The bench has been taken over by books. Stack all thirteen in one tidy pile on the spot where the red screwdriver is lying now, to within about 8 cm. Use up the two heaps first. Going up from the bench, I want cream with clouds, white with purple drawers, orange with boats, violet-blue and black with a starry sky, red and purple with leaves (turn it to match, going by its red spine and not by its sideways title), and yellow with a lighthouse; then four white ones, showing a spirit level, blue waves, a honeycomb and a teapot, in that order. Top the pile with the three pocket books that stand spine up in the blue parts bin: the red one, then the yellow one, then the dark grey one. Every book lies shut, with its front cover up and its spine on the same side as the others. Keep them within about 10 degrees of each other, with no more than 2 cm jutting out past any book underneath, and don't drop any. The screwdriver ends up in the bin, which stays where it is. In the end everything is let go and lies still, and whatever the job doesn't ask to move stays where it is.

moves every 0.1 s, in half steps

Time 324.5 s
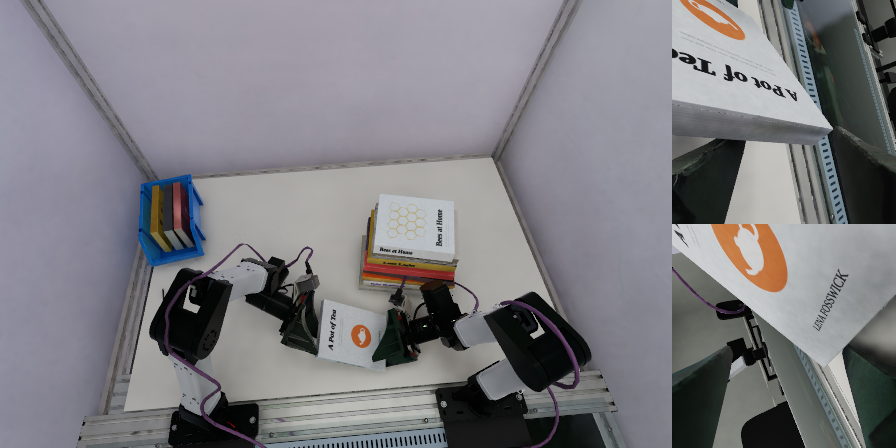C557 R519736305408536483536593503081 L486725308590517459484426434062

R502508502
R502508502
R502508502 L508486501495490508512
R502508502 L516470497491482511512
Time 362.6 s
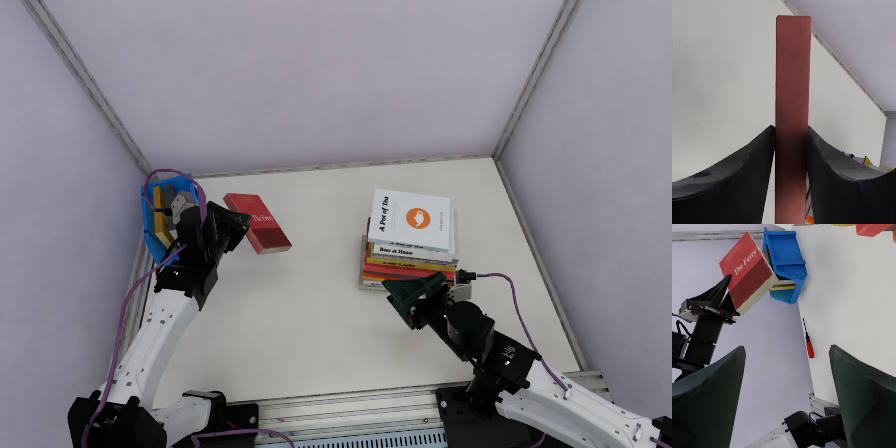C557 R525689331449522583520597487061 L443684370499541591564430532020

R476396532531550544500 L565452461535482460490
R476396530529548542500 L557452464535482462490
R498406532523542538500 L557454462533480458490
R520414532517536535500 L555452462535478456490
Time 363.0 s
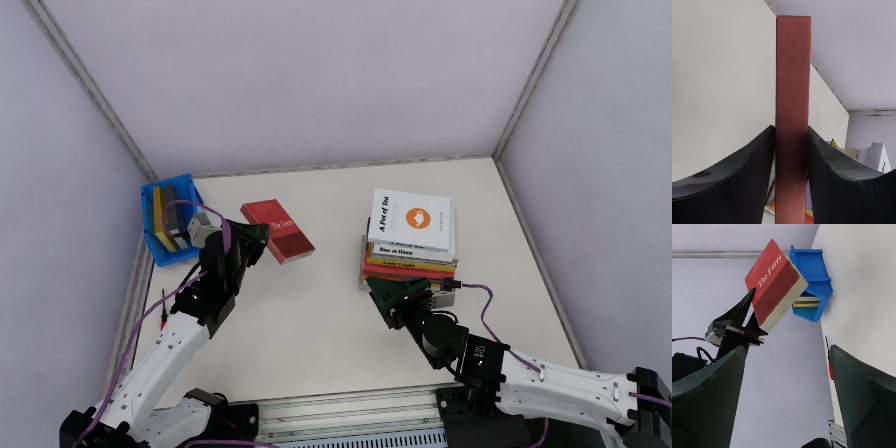C557 R517685332457512590513599493061 L455684363500532595553419527020

R532420528514530531500 L547452465533480458490
R529426520512522527500 L547454463533480456490
R521438516510518523500 L545452463534478452490
R517444513509516521500 L539452467531478456490
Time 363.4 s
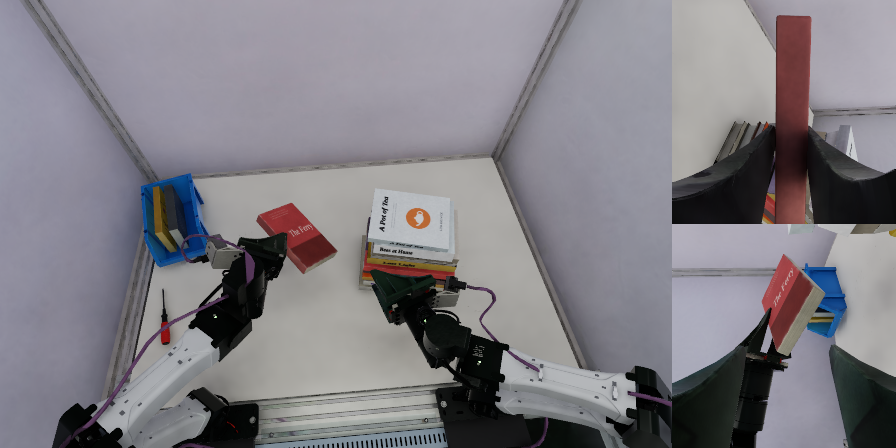C557 R519681333463507593507600495061 L467684357501522598539410520020

R515450511507512519500 L543454463529480454490
R510464507505508512500 L539452465530480452490
R506482502504504506500 L537458467527480454490
R502498502 L534468470521484459490
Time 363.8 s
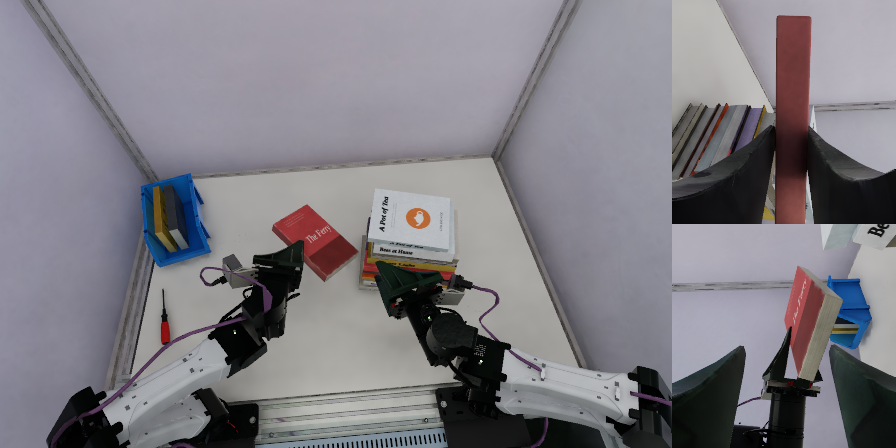C557 R521675335467501595499600498061 L477680350501511599523403511020

R498504500 L524474478517484465490
R496508498 L515474481514486469490
R496510498 L513476483512488473490
R496510498 L511482485510492479490
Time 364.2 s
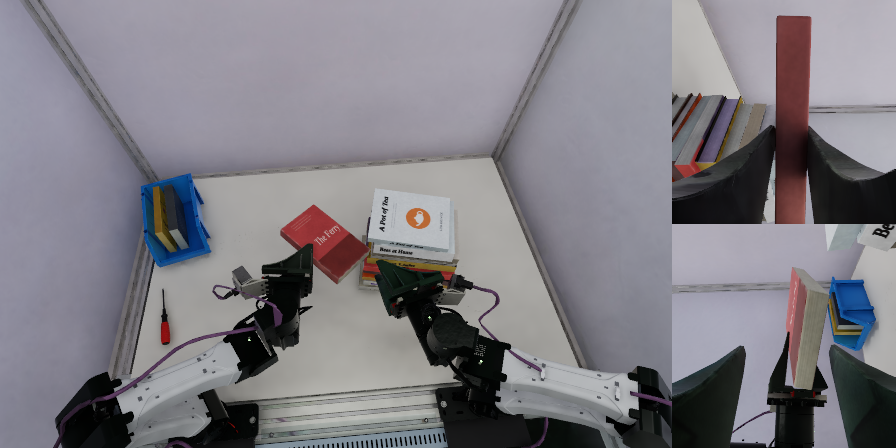C557 R521674335468500595498600499061 L481678347498505600512401506020

R498510498 L509486487507492482490
R498510500 L509490489507494484490
R498508500 L509494489505496486490
R498510500 L511496487505498486490
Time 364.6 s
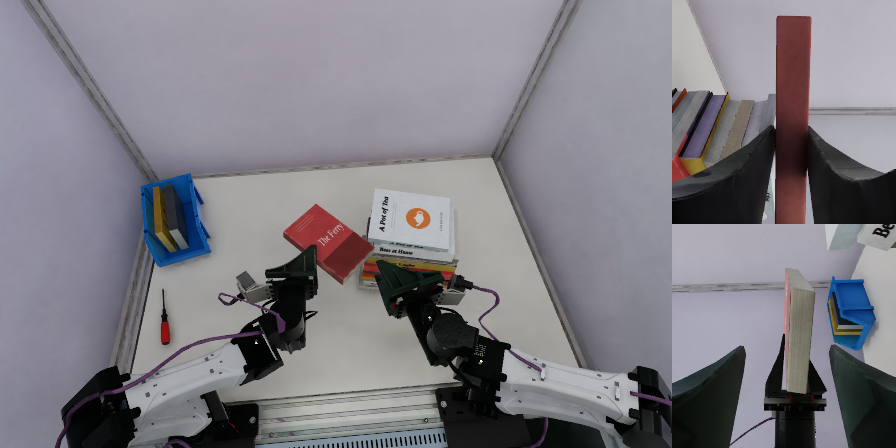C557 R521674335468500595498600499061 L483677346496503600506400503020

R498508500 L511496487503498488490
R500508500 L509496491503498490490
R500508500 L504498494500498494490
R500508500
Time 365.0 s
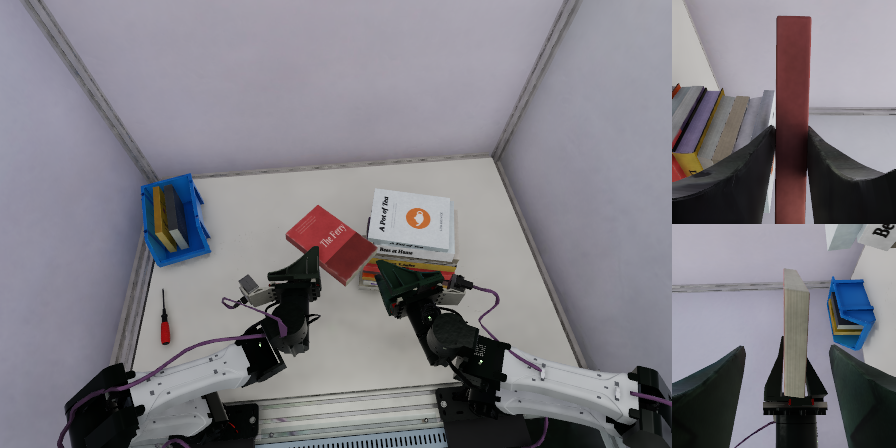C557 R521674335468500595498600499061 L484677345496502600503400502020

R500508500
R500508500 L502498496
R500508500 L502498496
R500506500 L502498496
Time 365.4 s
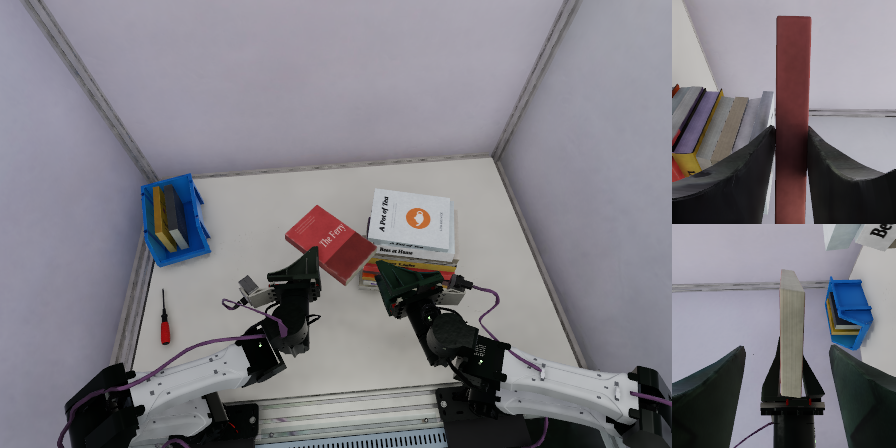C557 R521675335468501595499600499061 L484677344495502600502400502020

R500506500
hold
hold
hold
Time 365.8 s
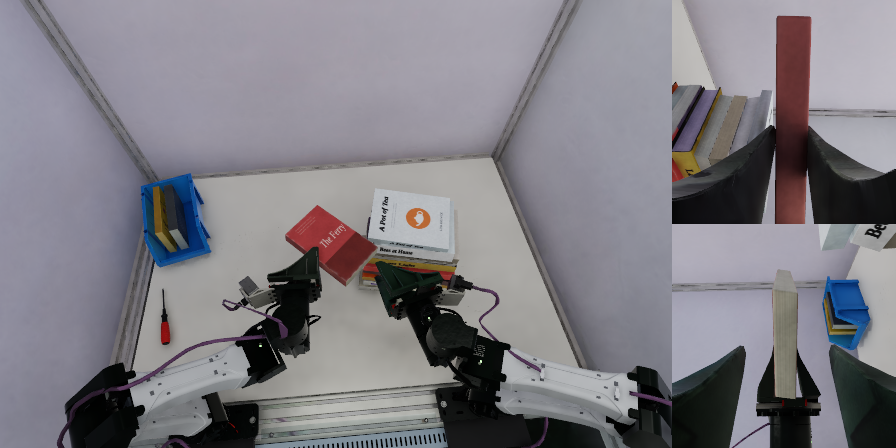C557 R521676335467501595500600498061 L484676344495502600501400502020

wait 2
R489496511
R476494520500500504500
R466492530
R459484535499500508500
R460466531503500512500
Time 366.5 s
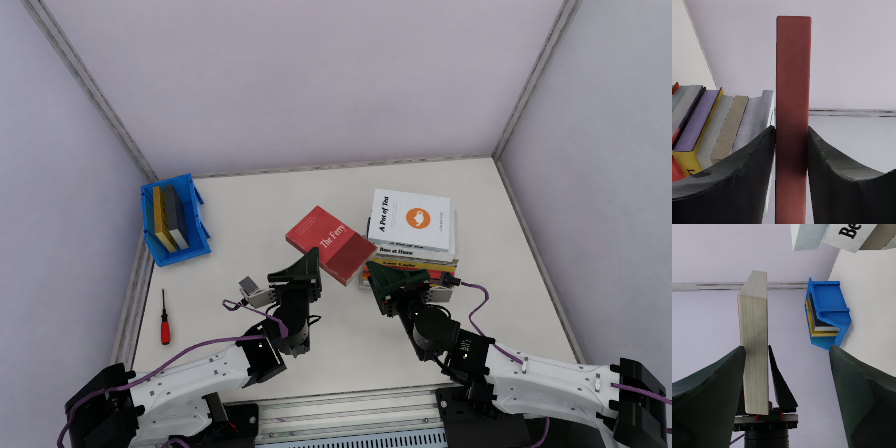C557 R516682338468507594507600495061 L484677344494502600502400502020

R464446527505500518500
R468444522507500521500 L510496499502506498490
R475444516507498521500 L518496497502510498490
R475446514507498521500 L525496494502514498490
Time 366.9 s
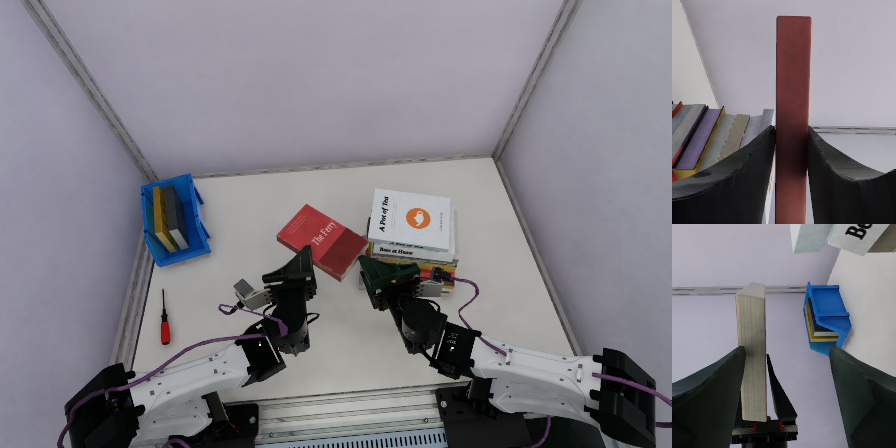C557 R513682341469507595507600495061 L480677345487502599501400502020

R475448512505496520500 L529498492502516498490
R473450514505496518500 L529498492500516500490
R471448516505496518500 L529502492500516502490
R469454516505496516500 L531506492500516504490
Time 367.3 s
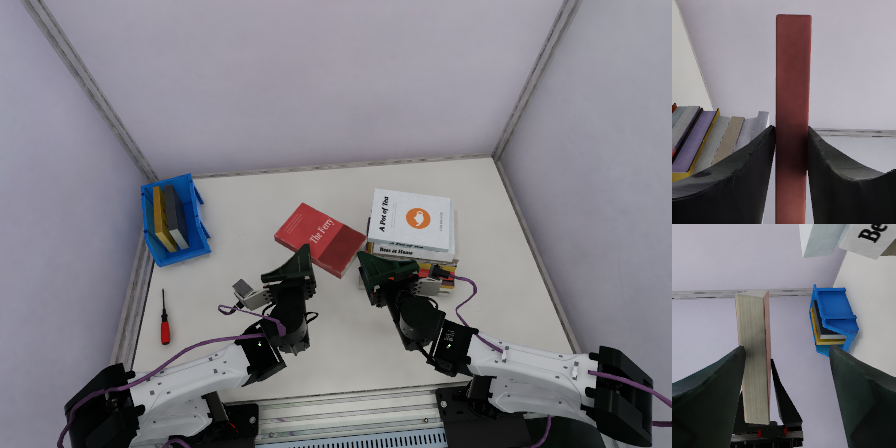C557 R513680343471506595505600495061 L479676346486501599499400501020

R469454512505494516500 L531506492500518504490
R471454506505494516485 L533506490500518504490
R476456502505492514485 L533506490498518504490
R476462500503492512489 L535506491498518504490
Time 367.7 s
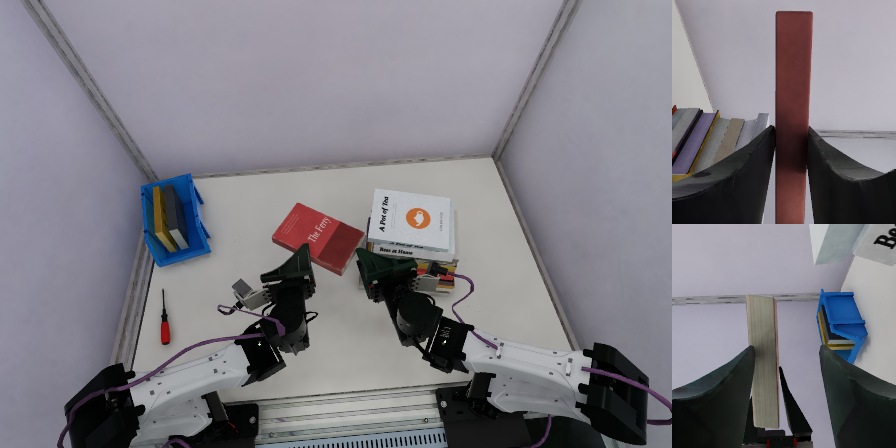C557 R512679345472504596502600496047 L479676346485501599500400501020

R476472498501492508500 L535506491498518502490
R476472498501492508500 L535506491498518504490
R476472498501492508500 L535506491498518504490
R476472498501492508485 L535506491498518504490
R476472498501492508485 L535506491498518504490
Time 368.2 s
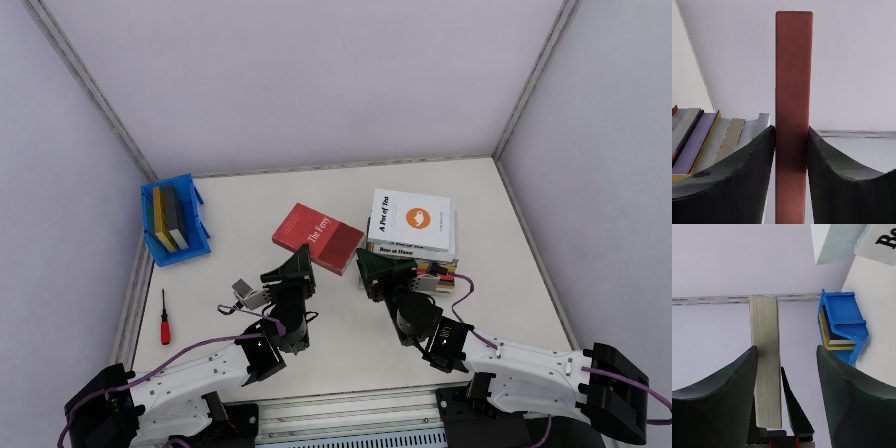C557 R512678345472504596501600496037 L479676346485501599501400501020

R476474498501492508489 L535506491500518502490
R478480498502490506500 L535502491500518500490
R478480498502490506500 L535502491500518500490
R478480498502490506500 L535502491500518500490
R476482498502490506469 L535502491500518500490
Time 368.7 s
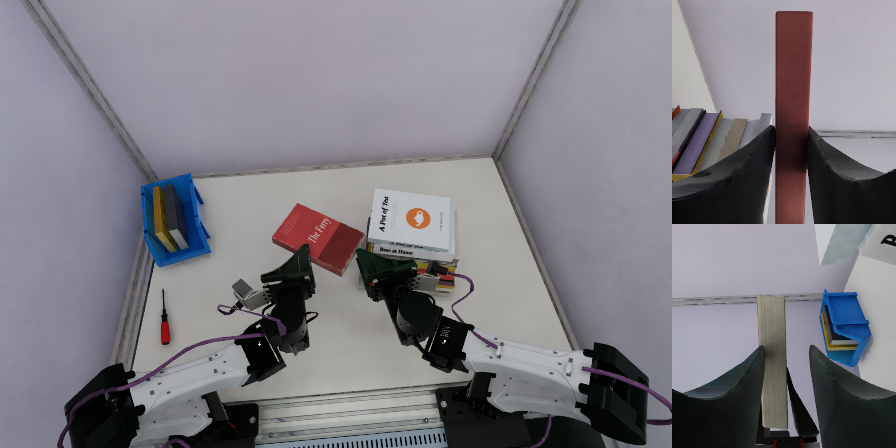C557 R512677345472503596500600497026 L479676346485501599502400502020

R476482498502490506469 L535502491500518500490
R476486498500490504480 L535500491500518498490
R476494496498490500500 L533494490502518494490
R476494496498490500500 L533494490502518494490
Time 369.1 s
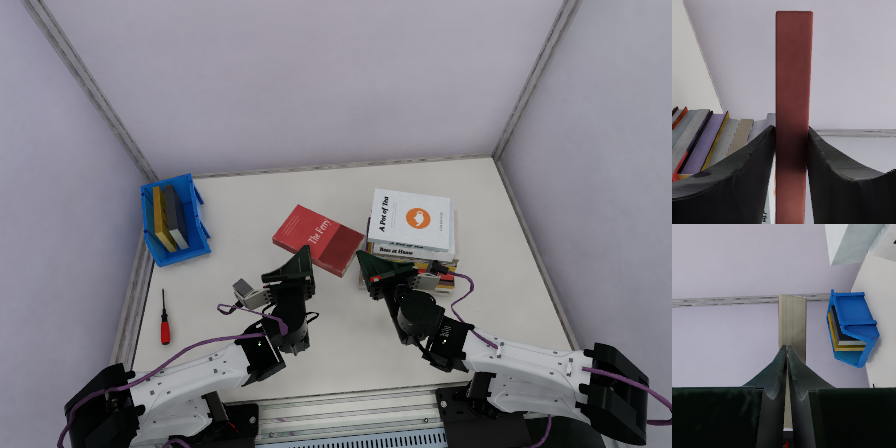C557 R512676345472502596498600498000 L479677346486502599504400503020

R478492496500490500500 L533494490502518494490
R478490496500490502500 L533494490502518494490
R478490496500490502500 L533494490502518494490
R478490494500490502500 L533494490502518494490
R478488494500490502500 L533494490502518494490
R478488494500490502500 L533494490502518494490
R478490496500490502500 L533494490502518494490
R478488494500490502500 L533494490502518494490
R478490494500490502500 L533494490502518494490
R478490494500490502500 L533494490502518494490
R478490496500490502500 L533494490502518494490
R478488494500490502500 L533494490502518494490
R478488494500490502500 L533494490502518494490
R478488494500490502500 L533494490502518494490
R478490494500490502500 L533494490502518494490
R478490496500490502500 L533494490502518494490
R478490494500490502540 L533494490502518494490
R478488494500490502540 L533494490502518494490
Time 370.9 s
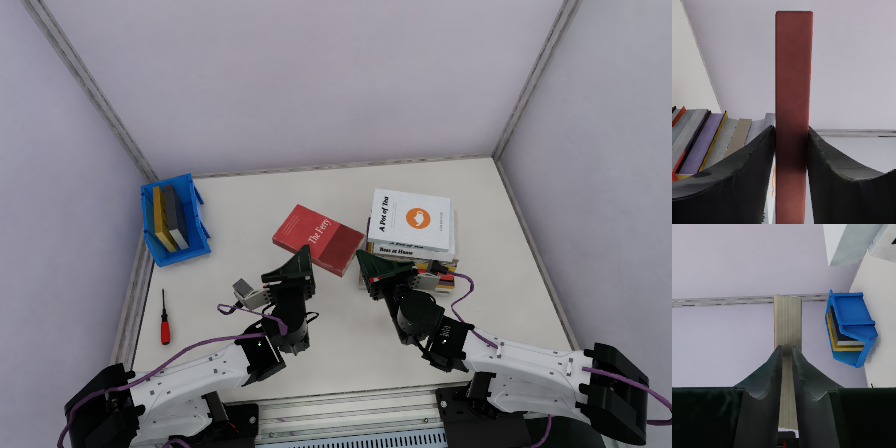C557 R512677345473503596500600497022 L479676346486501599501400501020

R478488494500490502540 L533496490502518494490
R478480494502490506520 L533508490498518504490
R478482494502490506516 L535508491498518504490
R478480494502490506508 L535512491498518506490
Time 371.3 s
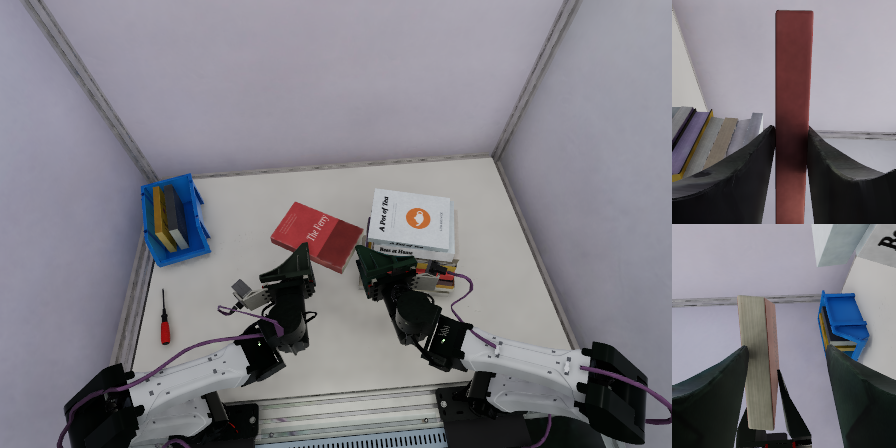C557 R512678346473504596501600496056 L479675346485500599497400500020

R478478494502490506500 L535514492497518510490
R478478494502490506500 L535514492497518510490
R478478494502490506500 L535514492497518510490
R478478494502490506500 L535514491497518510490
R478478494502490506500 L535514491495518510490
R478478494502490506500 L535514492495518510490
R478478494502490506500 L535514492497518510490
R483472483502490506500 L535514491497518510490
R486468469502490506500 L535514491497518510490
R486468471502490506500 L535514492497518510490
R489466465501490508500 L533516492495518510490
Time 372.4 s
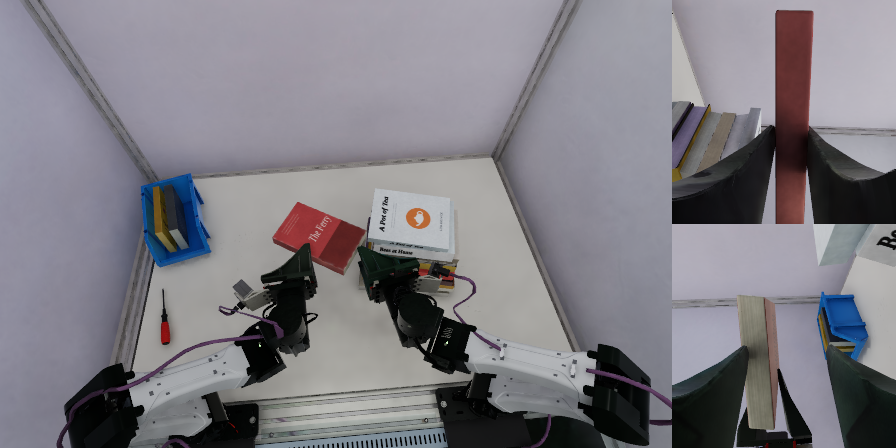C557 R513678344474505596502600496057 L480674345488500599496400499020

R485466463501488508500 L526518496495514512490
R485466459501488508500 L522518498495512512490
R483466465501488508500 L518518499495510512490
R482468469501488508500 L514518499495506510490
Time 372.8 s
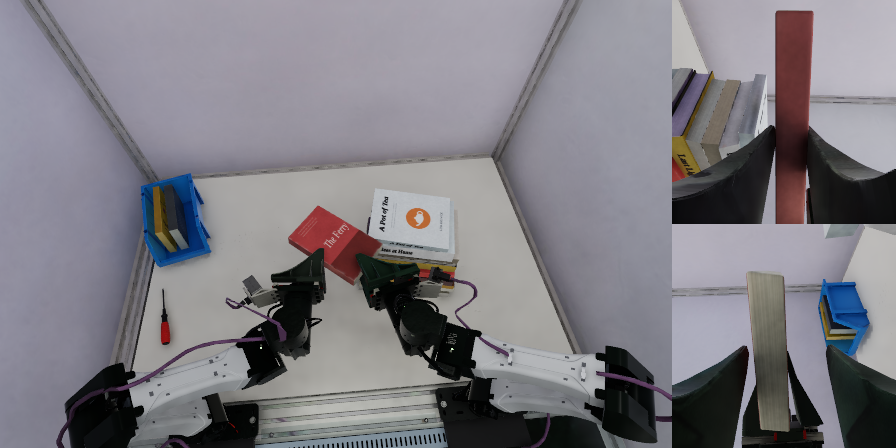C557 R511676339469505595502600496057 L490676342505501600500400501020

R497470482501496508500 L473510512498486504490
R507466484503502508500 L442500526500468500490
R511462483503502510500 L436492525502466496490
R513462483503504510500 L442490520502468494490
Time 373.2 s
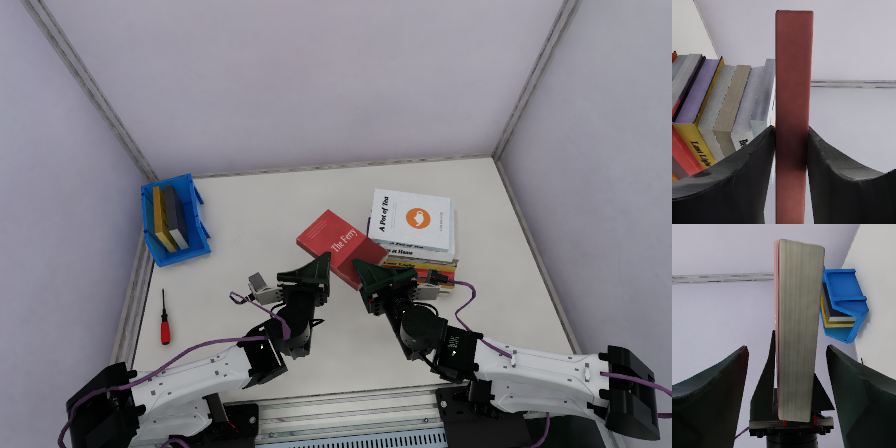C557 R510676336465505593503600496057 L490678342507503600504400502020

R517466491501506510500 L453490513502472494490
R516470497501508508500 L459490507502476494490
R516472503501510508500 L466492506502480494490
R514470503501510510500 L474492504502484494490
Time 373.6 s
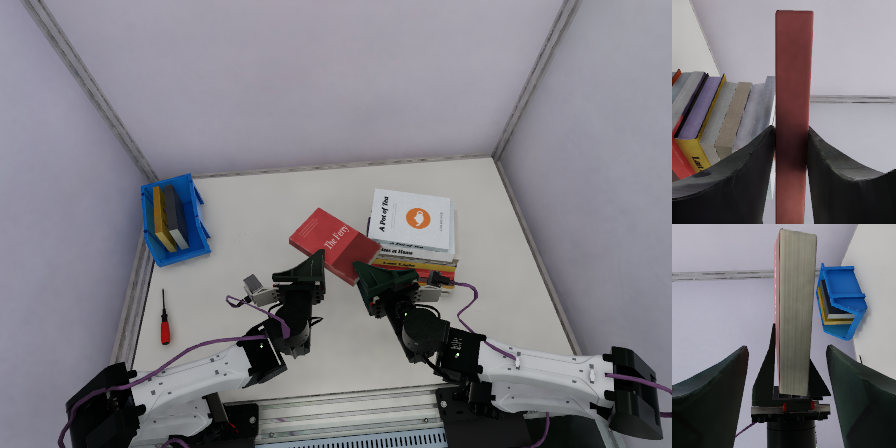C557 R510676335464505593504600495057 L487678343500502600503400502020

R514468503503508510500 L480492503502488496490
R512468503503508510500 L486494501502492496490
R512472503503508510500 L494496500
R508478503501506508500
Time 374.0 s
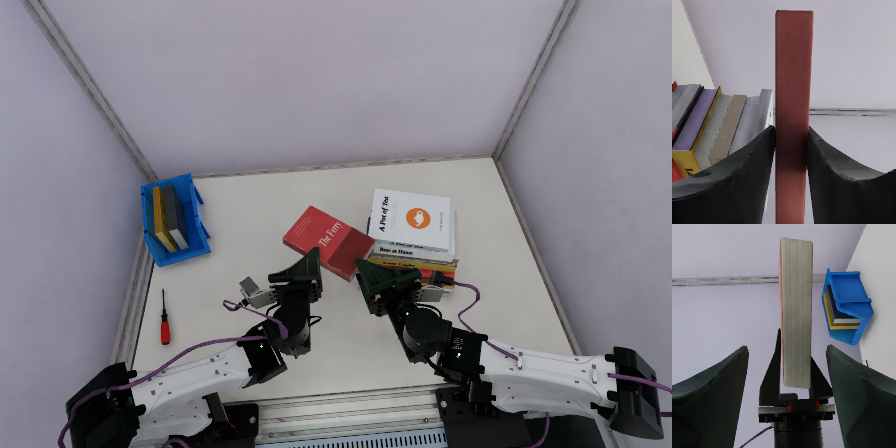C557 R511673335467504594501600496057 L485676344495501600501400501020

R506486502502502506500
R502492502 L504504498
L504504498
L504504500
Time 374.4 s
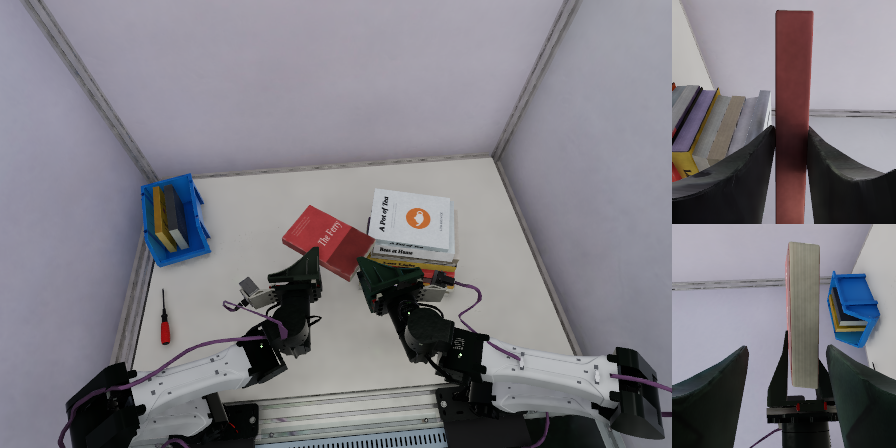C557 R512672335468503595499600497057 L484676344495501600501400501020

L504504500
L502504500
L502504500
R498504500 L502504500
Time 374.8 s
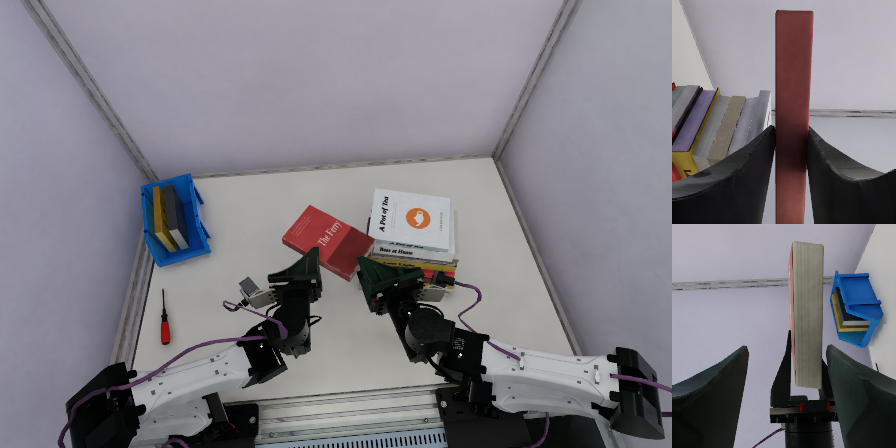C557 R512671335468502595498600497057 L484676344495501600501400501020

R498506500 L502504500
R498506500
R498506500 L502504500
R495508508
R495510520498496498500
R492512527498494498500
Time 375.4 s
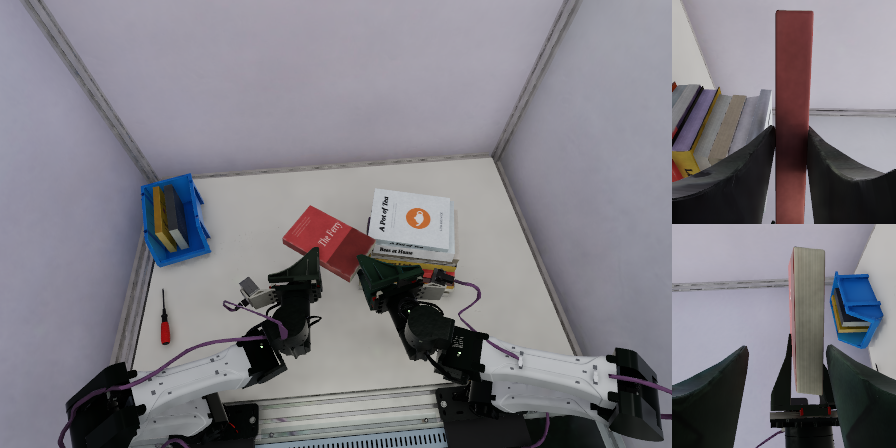C557 R512672337468502595499600497057 L485676344495501600501400501020

R488514529500490498500
R482510527500488500500
R482510525500486500500
R482510523500486500500
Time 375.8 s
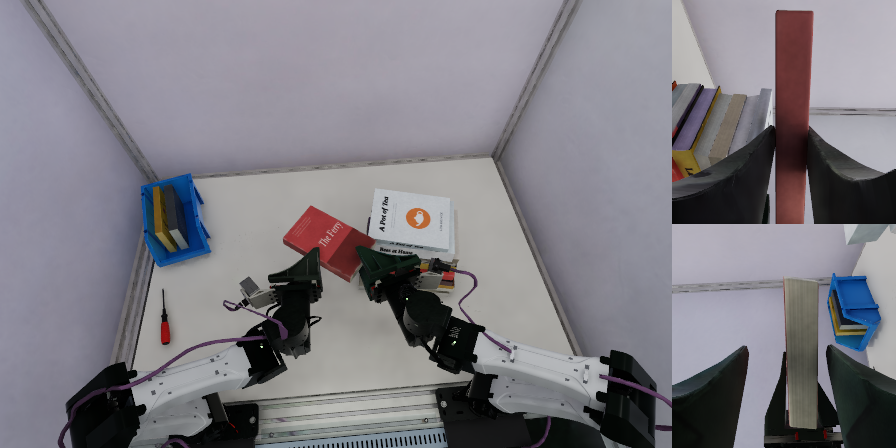C557 R511673343466503594499600496057 L485676344496501600501400501020

R483508519500486500500
R483506515502488500500
R486504505502490500500
R488502505502492500500
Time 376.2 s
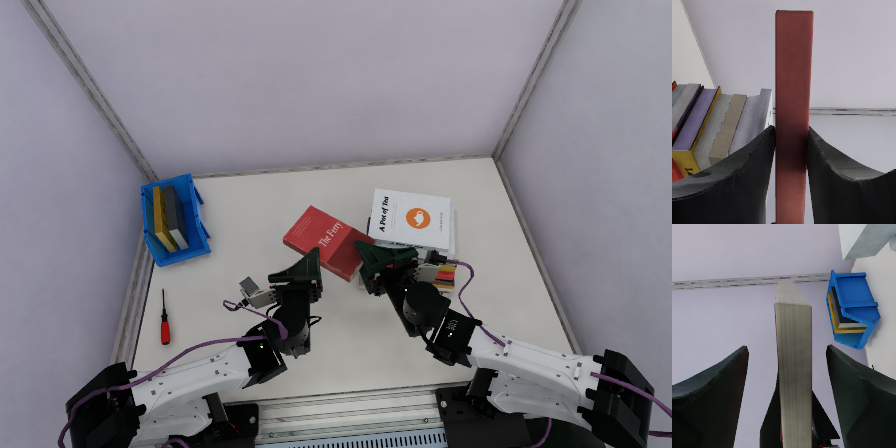C557 R510674346462504592498600496057 L485676344495501600501400501020

R489502507502492500500
R491506513502494498500
R493506516502494498500
R493502508502494498495
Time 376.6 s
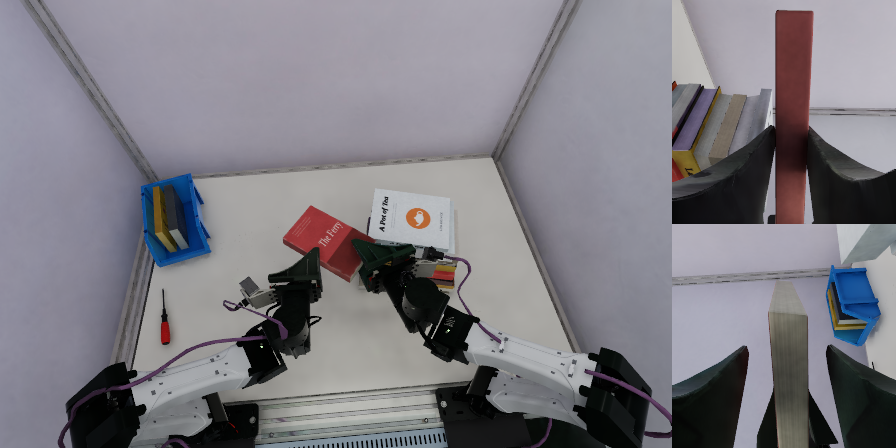C557 R509675348460504591499600495056 L485676344495501600501400501020

R494498502502496500495
R494496498
R496498500
R496498500
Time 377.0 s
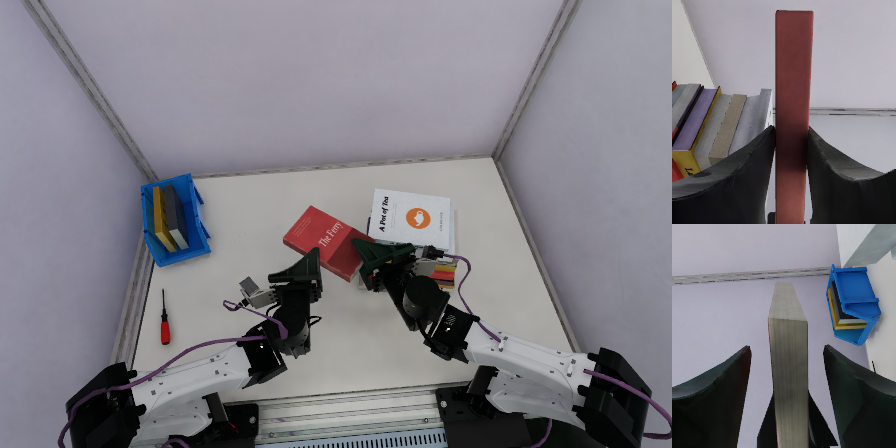C557 R509675348459504591498600495053 L485676344495501600501400501020

hold
R498498500502500498481
R498498500502500498481
R498498500502500498486
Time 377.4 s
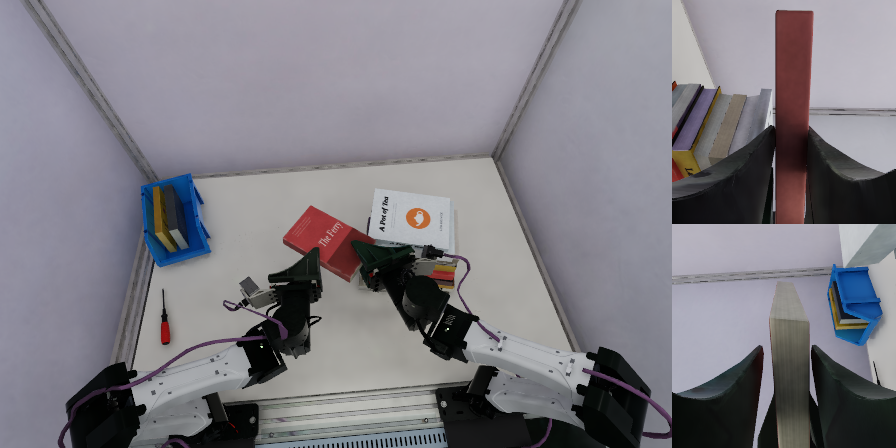C557 R509675349459503591498600496034 L485676344495501600501400501020

R498500498
hold
hold
hold
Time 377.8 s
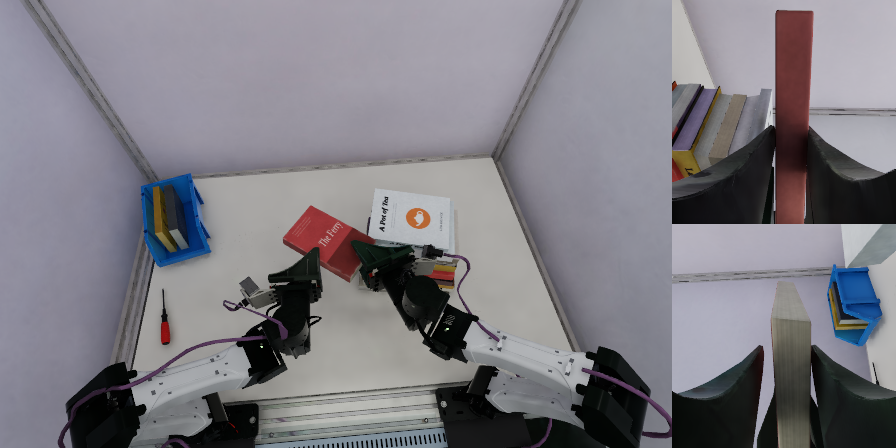C557 R509675349459503591499600496034 L485676344495501600501400501020

R500500498500498500467
R500500500500498500467
R500500500500500500479
R502498500500500502480
